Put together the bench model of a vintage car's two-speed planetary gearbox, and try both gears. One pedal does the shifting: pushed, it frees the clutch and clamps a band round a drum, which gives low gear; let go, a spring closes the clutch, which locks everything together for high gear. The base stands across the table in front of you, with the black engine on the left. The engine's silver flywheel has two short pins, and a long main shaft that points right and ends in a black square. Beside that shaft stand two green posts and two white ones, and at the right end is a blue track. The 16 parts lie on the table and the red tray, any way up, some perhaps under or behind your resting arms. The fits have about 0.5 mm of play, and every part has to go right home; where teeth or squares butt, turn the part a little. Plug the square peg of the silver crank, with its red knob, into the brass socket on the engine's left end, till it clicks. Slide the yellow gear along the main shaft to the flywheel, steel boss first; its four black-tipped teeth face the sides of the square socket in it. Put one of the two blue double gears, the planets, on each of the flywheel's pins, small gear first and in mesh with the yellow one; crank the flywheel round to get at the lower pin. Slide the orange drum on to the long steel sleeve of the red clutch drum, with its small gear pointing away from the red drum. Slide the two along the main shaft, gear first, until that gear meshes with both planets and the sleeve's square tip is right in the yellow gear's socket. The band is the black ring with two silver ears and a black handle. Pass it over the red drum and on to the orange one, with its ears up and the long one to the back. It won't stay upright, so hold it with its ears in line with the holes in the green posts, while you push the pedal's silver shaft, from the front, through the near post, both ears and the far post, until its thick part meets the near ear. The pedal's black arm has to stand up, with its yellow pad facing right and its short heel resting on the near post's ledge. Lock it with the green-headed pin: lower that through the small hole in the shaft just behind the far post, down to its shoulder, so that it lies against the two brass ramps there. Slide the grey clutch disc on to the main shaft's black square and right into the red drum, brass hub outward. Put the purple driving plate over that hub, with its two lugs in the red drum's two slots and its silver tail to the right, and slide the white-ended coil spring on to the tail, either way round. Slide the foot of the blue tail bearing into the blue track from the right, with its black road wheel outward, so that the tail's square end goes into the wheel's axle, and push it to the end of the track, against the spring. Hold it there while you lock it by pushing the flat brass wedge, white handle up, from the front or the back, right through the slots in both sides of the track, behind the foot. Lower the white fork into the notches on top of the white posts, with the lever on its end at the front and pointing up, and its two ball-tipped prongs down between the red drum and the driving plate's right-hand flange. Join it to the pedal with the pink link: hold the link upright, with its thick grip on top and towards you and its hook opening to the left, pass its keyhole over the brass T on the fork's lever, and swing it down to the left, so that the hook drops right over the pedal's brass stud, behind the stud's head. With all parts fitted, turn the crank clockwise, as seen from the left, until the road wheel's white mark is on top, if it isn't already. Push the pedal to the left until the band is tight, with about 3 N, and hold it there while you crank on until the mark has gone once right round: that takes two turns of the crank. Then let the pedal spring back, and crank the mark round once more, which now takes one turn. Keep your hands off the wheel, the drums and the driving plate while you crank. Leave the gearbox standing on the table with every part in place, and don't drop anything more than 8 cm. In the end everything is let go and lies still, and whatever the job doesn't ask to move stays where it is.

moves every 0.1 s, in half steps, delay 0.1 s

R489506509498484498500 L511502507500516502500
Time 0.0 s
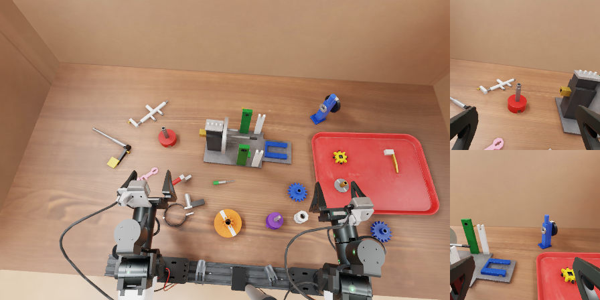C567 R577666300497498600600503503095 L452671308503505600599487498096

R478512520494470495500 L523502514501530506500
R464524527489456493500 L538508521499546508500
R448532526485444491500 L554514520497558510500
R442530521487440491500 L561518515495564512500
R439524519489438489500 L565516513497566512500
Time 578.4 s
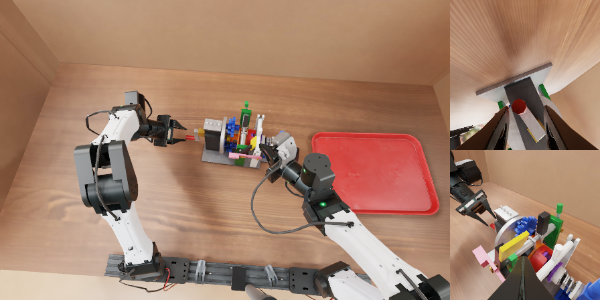C567 R527667327439527575577499563000 L470701351572567518512462592035

L523512486494500499500
L523516488
L527518488
L527520486492500499500
L523520484492498499500
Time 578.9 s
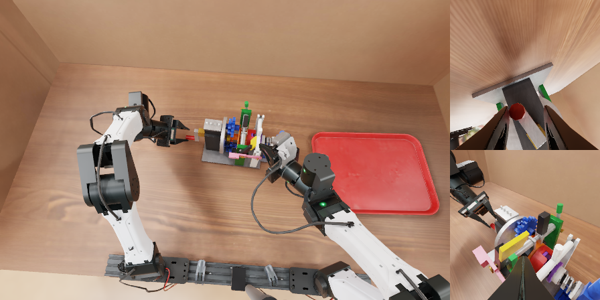C567 R527667327439527575577499563000 L472702352572567518512462591035

L517518483492498501500
L514518481492498501500
L515514483492500501500
L515512485494500501500
L511508489
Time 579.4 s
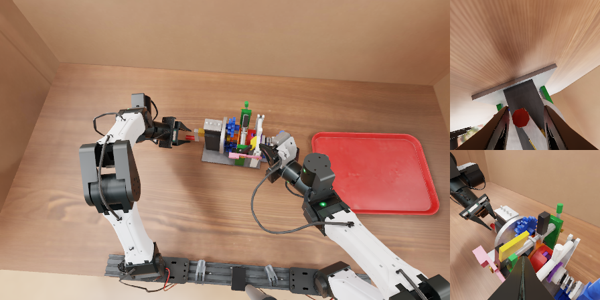C567 R527667327439527575577499563000 L473704351573567517512463592035

L503504494
hold
hold
hold
hold
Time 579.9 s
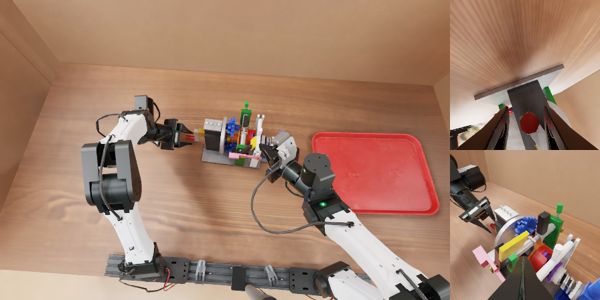C567 R527667327439527575577499563000 L474705349573567516512465593035

L500496500
L500496500
L500494500
L500494502
L500492502
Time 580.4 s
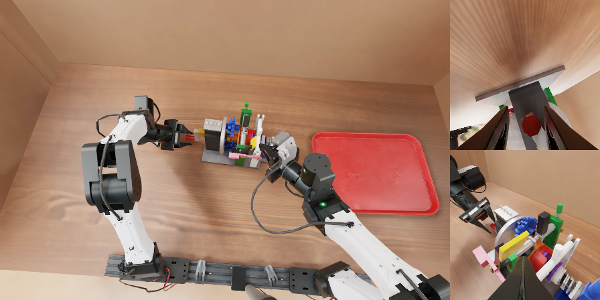C567 R527667327439527575577499563000 L474706349572567516512465593035

L500494502502500500495
L500494502502500500495
L500494502502500500491
L500496502500500500491
L500496502500500500491
L500498502500500500491
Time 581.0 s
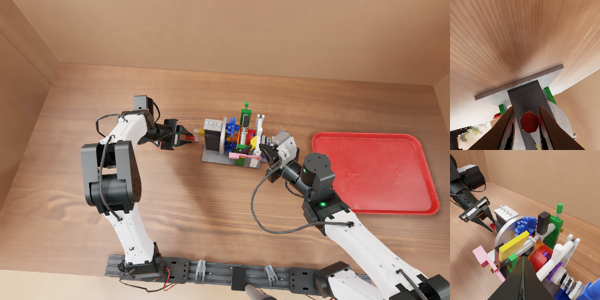C567 R527667327439527575577499563000 L474705349572567516512465593022

L500498502500500500491
L500500500500500500492
L500500500498500500493
L500500500498500500495
L500500500500500500495
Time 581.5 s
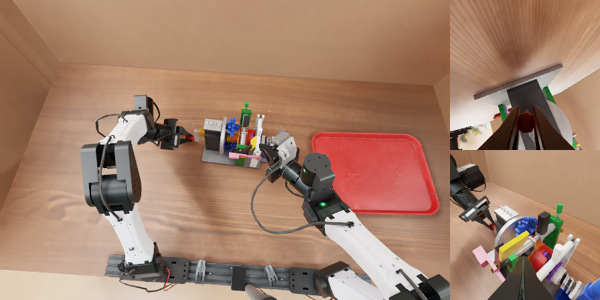C567 R527667327439527575577499563000 L474705349572567517512464593015

L500500502500500500506
hold
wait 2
R496498500
R490496501
R488494501
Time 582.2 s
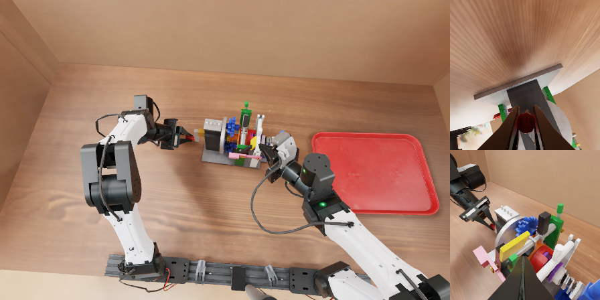C567 R526666326439527574577499564000 L474705349572567517512465593015

R488494503
R488496505
R491498507
R491498509
R489502509496504500500
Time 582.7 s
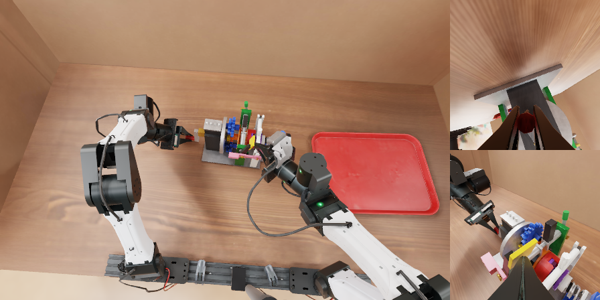C567 R523664326438526574576498565000 L474705350572567517512465593015

R491506509496504500500
R489510511494504501500
R487512511494504499500
R487510509494502499500
R485510509
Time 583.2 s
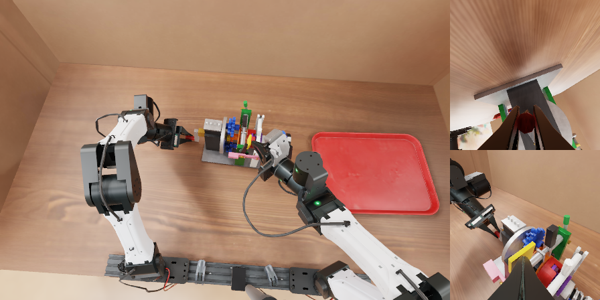C567 R521662327439526575577498564000 L474705350572568517512465593015

R483510509
R483510509
R485510509
R483512509
R483512509
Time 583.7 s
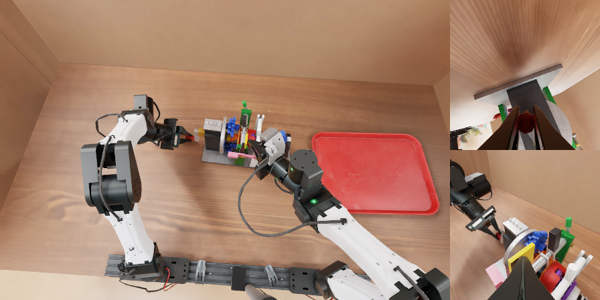C567 R518662327439526575577498564000 L474705350572568517512465593015

R481512510
R481512510
R483512509
R483514509
R481514510
